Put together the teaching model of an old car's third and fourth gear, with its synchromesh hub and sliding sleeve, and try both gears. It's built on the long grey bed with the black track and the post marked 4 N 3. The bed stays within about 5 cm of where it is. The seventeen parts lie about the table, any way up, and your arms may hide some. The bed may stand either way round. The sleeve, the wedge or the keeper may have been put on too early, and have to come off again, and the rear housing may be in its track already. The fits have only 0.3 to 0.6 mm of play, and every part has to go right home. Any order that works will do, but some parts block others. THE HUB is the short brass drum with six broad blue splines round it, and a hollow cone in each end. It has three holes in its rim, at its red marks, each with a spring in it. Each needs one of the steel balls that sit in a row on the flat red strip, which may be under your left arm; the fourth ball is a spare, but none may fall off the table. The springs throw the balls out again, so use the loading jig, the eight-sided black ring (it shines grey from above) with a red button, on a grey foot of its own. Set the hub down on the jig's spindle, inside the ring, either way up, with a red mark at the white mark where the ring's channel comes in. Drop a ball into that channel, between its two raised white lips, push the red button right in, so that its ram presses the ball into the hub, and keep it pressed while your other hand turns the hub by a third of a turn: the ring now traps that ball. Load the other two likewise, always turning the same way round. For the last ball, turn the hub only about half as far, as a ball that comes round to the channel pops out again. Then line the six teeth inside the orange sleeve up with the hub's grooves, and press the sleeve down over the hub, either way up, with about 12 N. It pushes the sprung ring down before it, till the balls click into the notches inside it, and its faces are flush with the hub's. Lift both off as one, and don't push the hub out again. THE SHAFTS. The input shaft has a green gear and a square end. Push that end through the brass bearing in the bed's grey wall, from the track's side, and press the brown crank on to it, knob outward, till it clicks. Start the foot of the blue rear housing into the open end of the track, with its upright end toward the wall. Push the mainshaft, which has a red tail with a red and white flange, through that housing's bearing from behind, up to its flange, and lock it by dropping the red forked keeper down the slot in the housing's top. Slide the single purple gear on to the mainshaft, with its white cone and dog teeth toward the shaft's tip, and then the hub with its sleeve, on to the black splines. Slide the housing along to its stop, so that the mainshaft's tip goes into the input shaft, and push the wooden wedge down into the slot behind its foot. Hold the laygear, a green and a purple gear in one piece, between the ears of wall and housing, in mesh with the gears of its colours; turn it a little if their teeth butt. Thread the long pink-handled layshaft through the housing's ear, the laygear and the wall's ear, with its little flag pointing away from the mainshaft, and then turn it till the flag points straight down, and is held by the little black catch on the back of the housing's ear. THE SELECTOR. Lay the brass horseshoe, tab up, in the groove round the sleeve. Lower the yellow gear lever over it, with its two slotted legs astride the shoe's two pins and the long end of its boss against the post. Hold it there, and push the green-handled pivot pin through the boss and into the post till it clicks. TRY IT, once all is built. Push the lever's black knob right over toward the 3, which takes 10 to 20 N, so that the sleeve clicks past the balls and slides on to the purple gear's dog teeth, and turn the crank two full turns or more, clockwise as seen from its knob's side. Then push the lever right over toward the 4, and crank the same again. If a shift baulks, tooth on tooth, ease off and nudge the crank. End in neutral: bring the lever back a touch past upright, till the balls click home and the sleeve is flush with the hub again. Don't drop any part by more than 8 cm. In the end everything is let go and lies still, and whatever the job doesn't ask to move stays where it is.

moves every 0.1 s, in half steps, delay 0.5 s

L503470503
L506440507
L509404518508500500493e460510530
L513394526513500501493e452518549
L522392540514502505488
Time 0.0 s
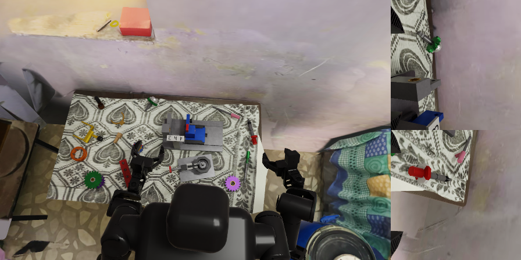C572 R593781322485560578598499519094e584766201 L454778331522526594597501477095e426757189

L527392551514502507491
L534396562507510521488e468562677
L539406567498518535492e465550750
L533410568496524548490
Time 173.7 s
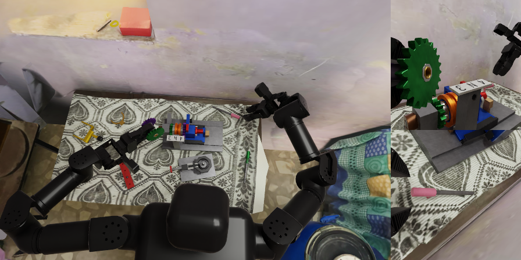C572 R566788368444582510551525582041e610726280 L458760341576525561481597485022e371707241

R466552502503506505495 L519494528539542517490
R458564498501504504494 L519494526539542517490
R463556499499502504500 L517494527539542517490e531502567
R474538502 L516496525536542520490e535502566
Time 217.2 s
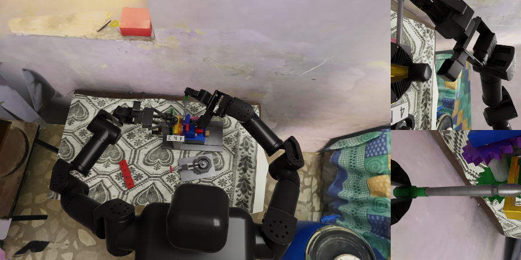C572 R493769390433550555442419503017e587733292 L482761346597522495494501400012e389736271

L500508500
L500508500
L500506500
L500504500
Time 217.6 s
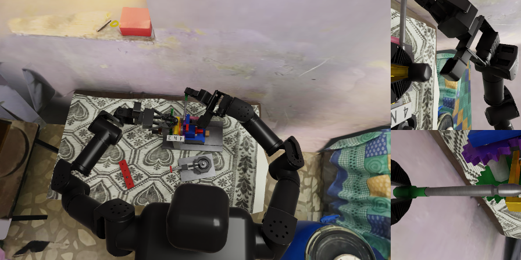C572 R493769390433550555442419503017e587733292 L482763346597522494494501400012e389737271

hold
hold
hold
hold
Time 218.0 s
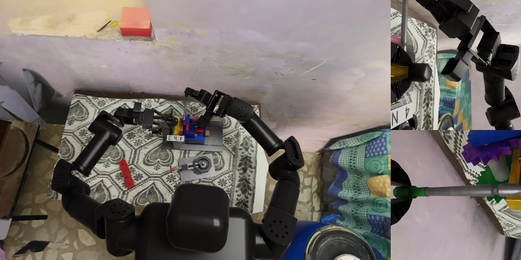C572 R493769390433550555442419503017e586733292 L482764346597522494494501400012e389737271

R489500499500498500490 L500504498
R479500499498496500490 L500506498498502500490
R473502500
R478502501498496500490
R485504499
R492504502
R490504502
R488504501
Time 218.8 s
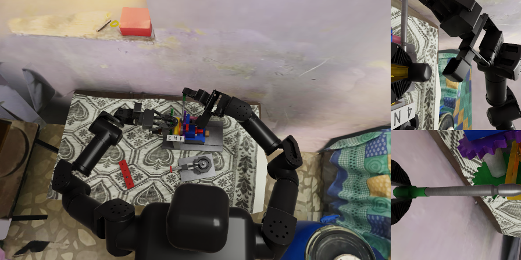C572 R489769390432550553442418502017e584733293 L482765346597523494494500400012e390738271

R494502501
R496504501
R494506501
R492506502
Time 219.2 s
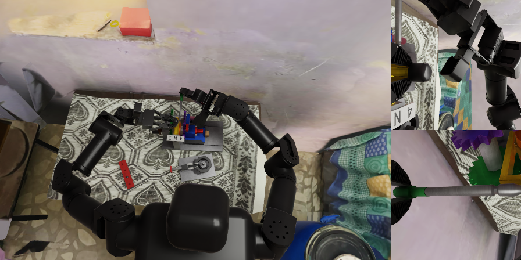C572 R486770390431550552443418502017e582732294 L482765346597523494493500400012e390738271

R496506501
R502504501
R502502501
hold
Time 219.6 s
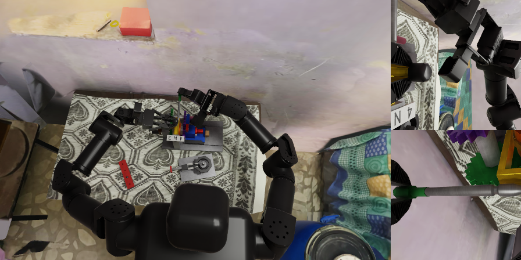C572 R484770390431550552443418502017e581732295 L482765346597523494493500400012e390738271

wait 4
R501504496
R501506489
R500506484
R500504482
R497502480
R497500480
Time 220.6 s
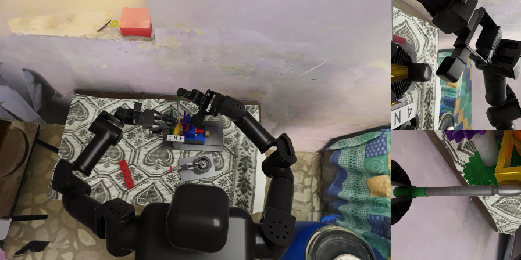C572 R483770390431550552442418502017e580733295 L482765346597523494493500400012e390738271

R496500476
R496500476
R496500483
R498502490
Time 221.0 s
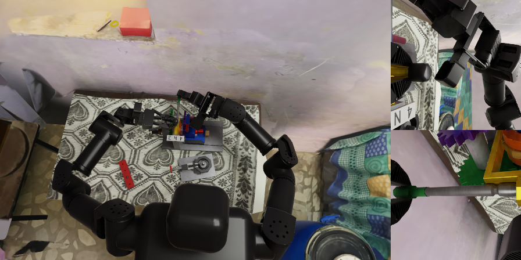C572 R483771387431550552442418502017e582734293 L482765346597523494493500400012e390738271

R501504496
R503502495
R503500495
R501498496
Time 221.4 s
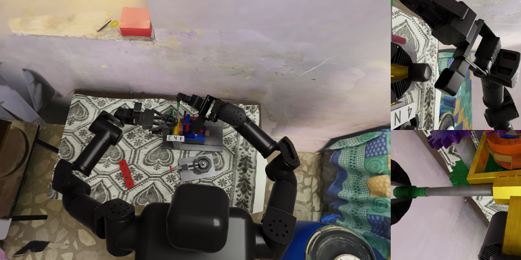C572 R483771383431550552442419502017e584736292 L482765346597523494493500400012e390738271

R499498496
R499500496
R497502497
R499502496
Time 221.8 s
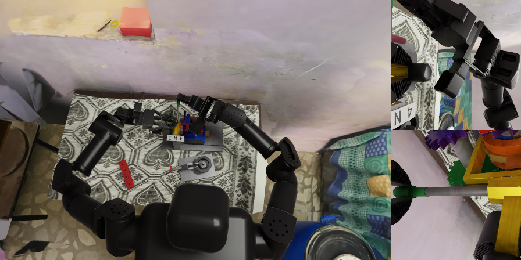C572 R483771383431550552442418502017e585736291 L482765346597523494493500400012e390738271

R501504496
R501502496
R503500495
R501500496
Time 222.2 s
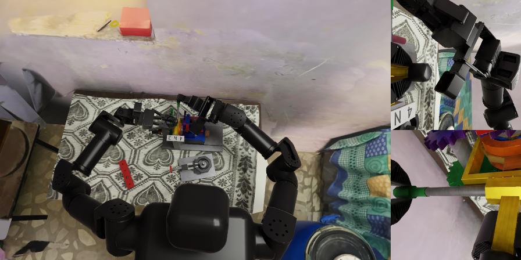C572 R483771382431550552442419502017e585736291 L482765346597523493493500400012e390738271

R499498496
R499500496
R500502498
hold
hold
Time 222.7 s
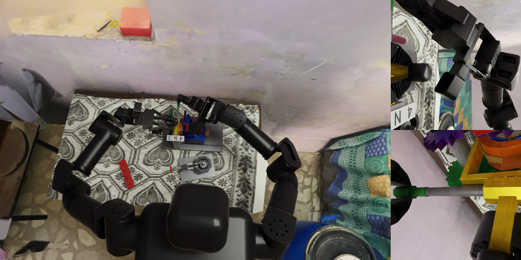C572 R483771382431550552442418502017e585736291 L482765346597523493493500400012e390738271

hold
hold
L500500500500500500514
L500500500500500500512
L500500500500500500511
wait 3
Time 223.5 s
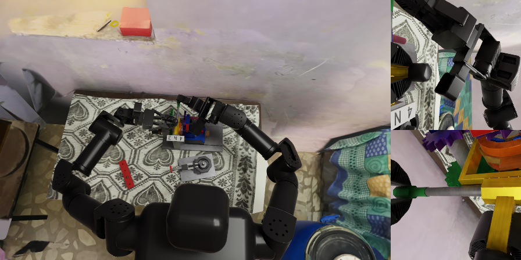C572 R483771382431550552442418502017e586737291 L482765346597523493493500400012e390738271

hold
hold
hold
hold
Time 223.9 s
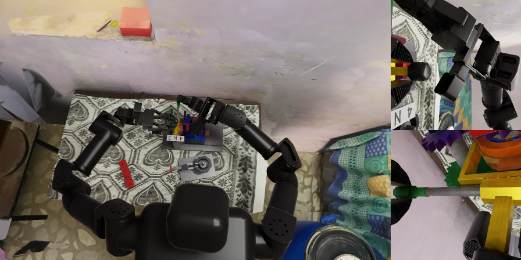C572 R483771381431550552442418502017e586737291 L482765346597523493493500400023e390738271

R499498496
R499498494500498498490
R500498490
R500498490
R499498488
R499498488
R499498488
R500498490
R497498488
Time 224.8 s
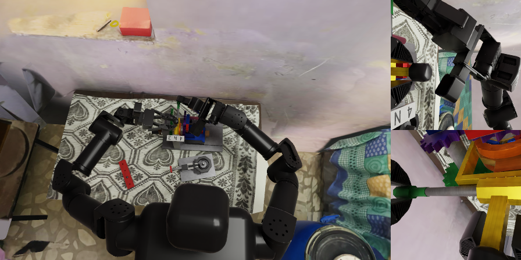C572 R483771380431551551441419502017e586737290 L482765346597523493493500400023e390738271

R499498488
R500498490
R500498492
R500498490
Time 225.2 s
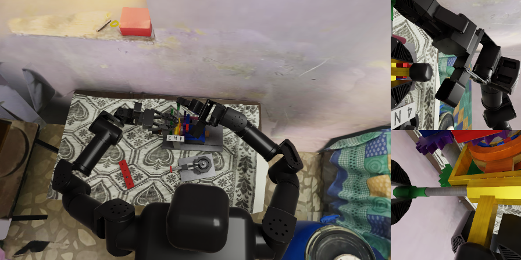C572 R483771378431551551442419502017e588738289 L482765346597523493493500400023e390738271

R500498490
R499498496
hold
hold
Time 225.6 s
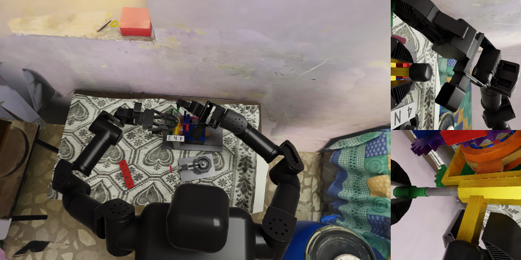C572 R483771376431551551442419502017e589738288 L482765346597523493493500400023e390738271

hold
R499498496
R498498492
R497498488
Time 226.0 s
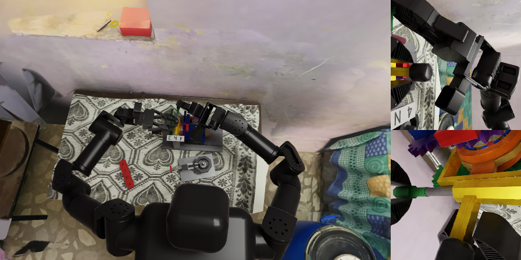C572 R483771374431551551442419502017e589739288 L482765346597523493493500400023e390738271

R499500488
R499500486
R499500486498498500490
R498498484
R498498484
R495498481
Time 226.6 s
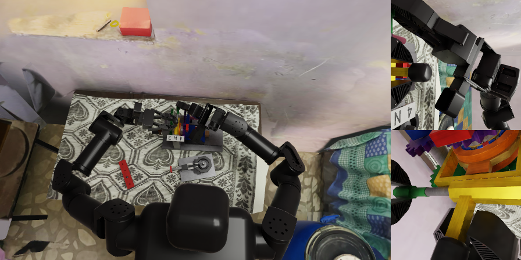C572 R482771373431551551442419502017e590739287 L482765346597523493493500400023e390738271

R494500477
R496500484
R498502490
R500500494
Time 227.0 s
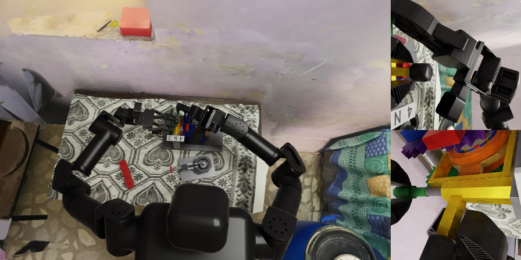C572 R482771370431551551441419502017e591740286 L482765346597523493493500400023e390738271

R502498493
R501498496
R497498497
R495500495
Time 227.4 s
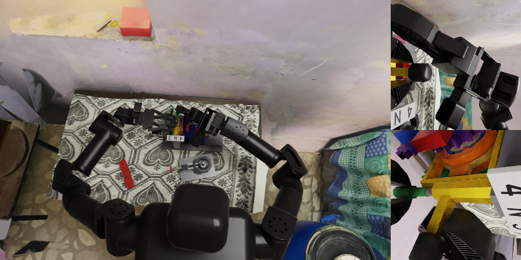C572 R482771368431551551442419502017e592741285 L482765346597523493493500400023e390738271

R495502495
R496502493
R498504492
R500502492
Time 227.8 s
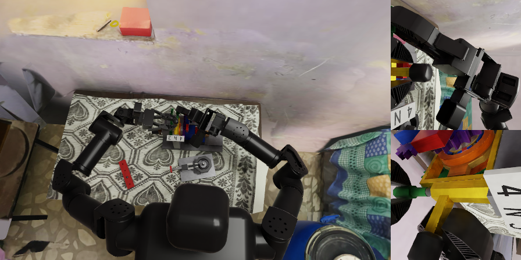C572 R482771367431551551442419502017e592741284 L482765346597523493493500400023e390738271

R500500494
R499498496
R497498497
R497498497
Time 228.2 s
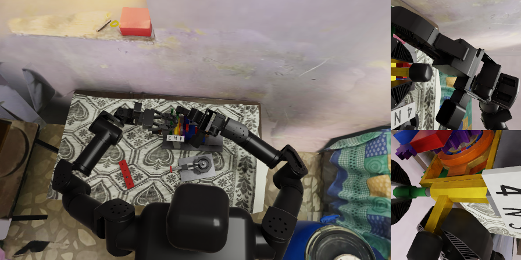C572 R482771367431551551442419502017e593741284 L482765346597523493493500400023e390738271

R497500497
R498500492
R497500488
R497500486
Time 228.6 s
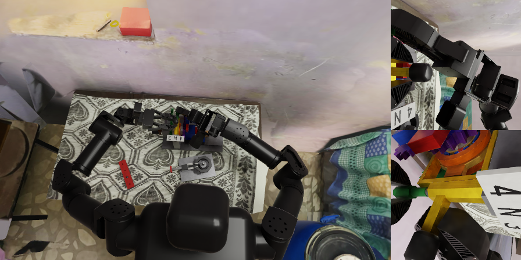C572 R482771366431551551442419502017e593741284 L482765346597523493493500400023e390738271

R495500487
R496500491
R497500495
R497500497
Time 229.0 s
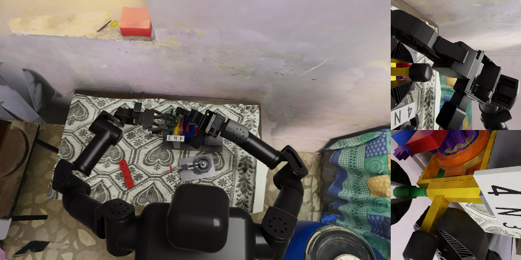C572 R482771365431551551442419502017e593741284 L482765346597523493493500400023e390738271

R497500497
R497500497
R497500497
R497500497
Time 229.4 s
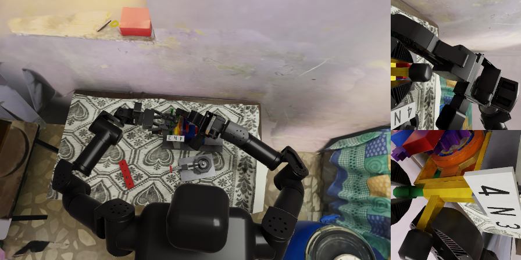C572 R482771364431551551441419502017e594742283 L482765346597523493493500400023e389737271

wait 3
R499500496 L473494500
R499500494 L445488503
R499500496 L434506508501498512505
L439526505502498524500
R498500499500498500520 L443538502501500539510
R498500499500498500520 L444544499502500549507
R518488489500500498518 L449542500503500553511
R542476486500502498508 L451542500503498555507
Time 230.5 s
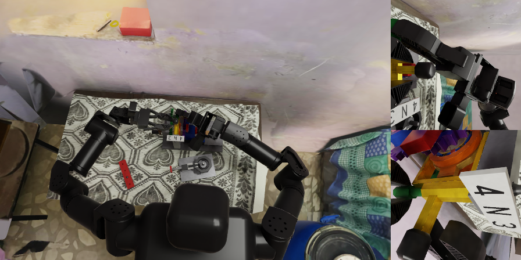C572 R482771364431551551442419502017e594742283 L474764346596525493493500400024e387735270

R540460486501502498500 L451542500505500554510
R528454487503502497500 L450542498505500554507
R512434489510498491500 L450544498504500549505
R506420492516496482500 L452542497502500543500
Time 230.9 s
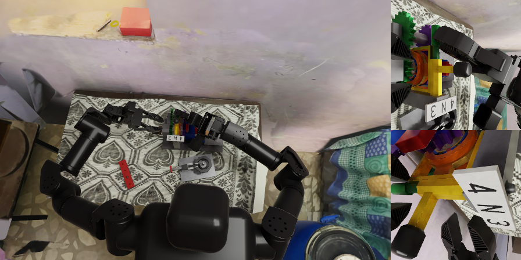C572 R482770362430551549441419501034e595741282 L462774346583556494494499400034e383728269

R498416484526492471500 L472524497499500523500
R494426477534490463500 L495506497e502508500
R490448469533488457506 Le501510498
R490462469530486455506
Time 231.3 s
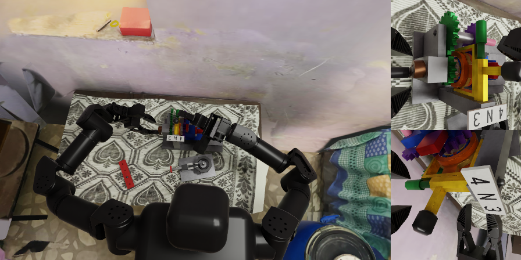C572 R487763358431552550440420501036e600739281 L452782346559581497495500400043e382723270

R491478471530484455506
R491488473530484453500
R491504471525484453500
R491510471525484453500e458470531
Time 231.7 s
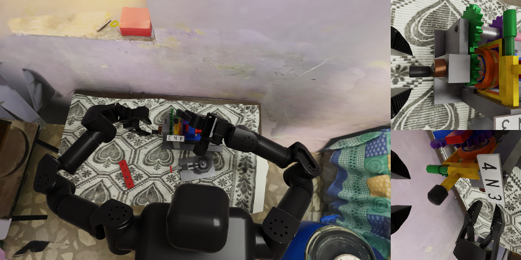C572 R487748353443558557421441481037e599730287 L447787346547588497495500400044e382723270

R494530475520486458500e459484525
R492544477516488463500
R498532490509494477500
R500510500502498493500
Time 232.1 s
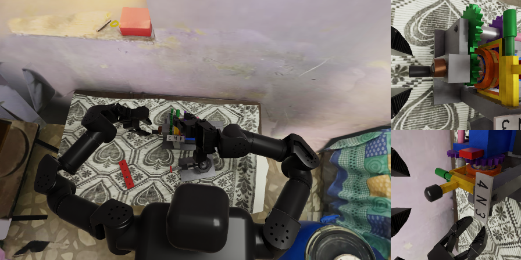C572 R485746346456563564411475463043e594722293 L447787346547588497495499400044e382723270

R506498509
R506498509
R504498507
R504498507
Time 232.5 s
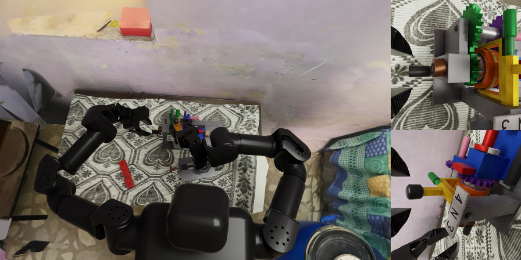C572 R483753341466566567412502453043e587719297 L447787346547588497495499400044e382723270

R503500505
R503500503
hold
hold
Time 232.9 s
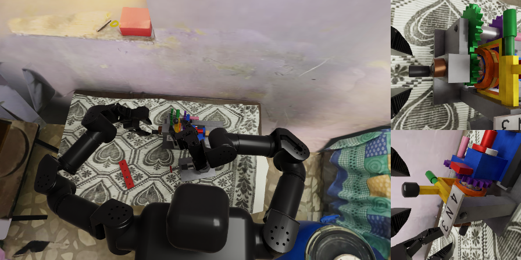C572 R483753341466566567412502453043e587719298 L447787346547588497495499400044e382723270

hold
R494512516 L510516500500500500496
R488522528500502502500 L516528500
R489526523 L516528496
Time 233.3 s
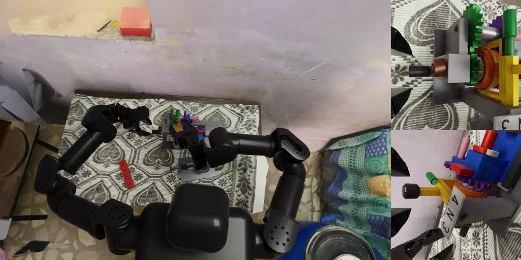C572 R483753342466566567411502454043e587719298 L447787346547588497495499400044e382723270

R493522512498500500496 L512526497500500500494
R492516508 L512524497500500500495
R493514506 L512522497
R495512503 L508518498
R494510501 L506514499
R496506499 L506512499
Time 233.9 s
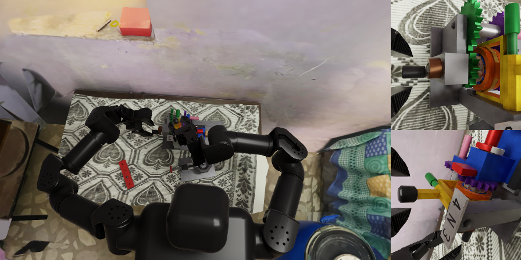C572 R482756347466565568411501455042e585720298 L450791346547588498495500400040e384726271

R497506497 L506512499
R497504497 L506514499
R497504497 L508514498
R497504497 L506508499
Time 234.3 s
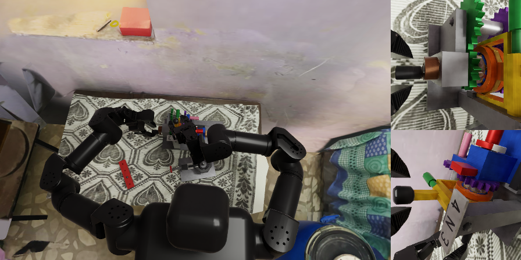C572 R481757349466565568411501455039e585720298 L452795346547588497495499400036e385727272

R499504496500498500461 L501504498500500500464
R500502498500500500461 L500502500500500502464
R500500498500500500471 L500502500500500500473
R500500500500500500476 L500502498500500500480
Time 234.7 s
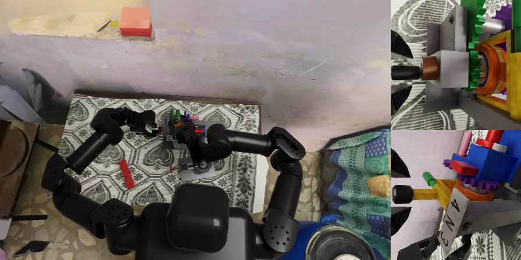C572 R481757349466565568411501455039e584720298 L453797346547588497495499400036e385728272

R500500500500500500476 L500500498500500500480
R500500500500500500476 L500502498500500500480
L500502500
hold
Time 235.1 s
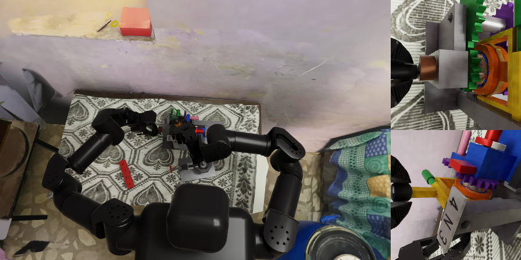C572 R481758348466565568411501454025e584721298 L453797346547588497495500400021e385728272

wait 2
R504500501501500504490 L502500500
R511502501502502508490 L506500499
R513502503502502508490 L506500499
R509502502 L506500499
R507502502 L504500499
R507502502 L504500499
R507502502 L504500499
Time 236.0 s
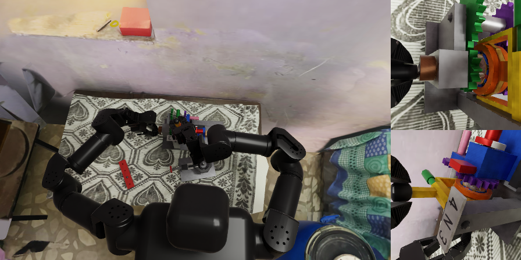C572 R481758348464563569411499454025e585721298 L453797346547588498496500400021e385728272

R507502502 L504500499
R507502502 L504500499
R507502502 L504500499
R507502502 L504500499
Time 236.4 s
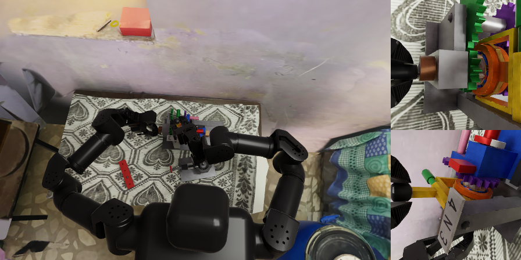C572 R481758348463562569411498454025e586722297 L453797346547588498496500400021e385728272

R507502502
R507502502
R507502502
R507502502
R507502502
R498502500498502492490 L502500500
R491502498499500486490 L500502500
R487502497499498486490
R484500494498496490490
R482500492498496492490
R479500491499496494490
R481500490
R481500490496496493490
R479502489497496486490
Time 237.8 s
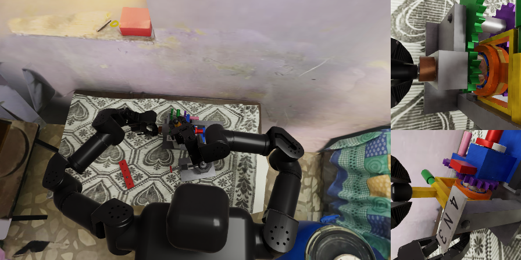C572 R480758348468566568411505454025e582720299 L453797346547588498496500400021e386728272

R482502492499496486490
R486502493499498488490
R495502495500498492490
R500502498500500494490
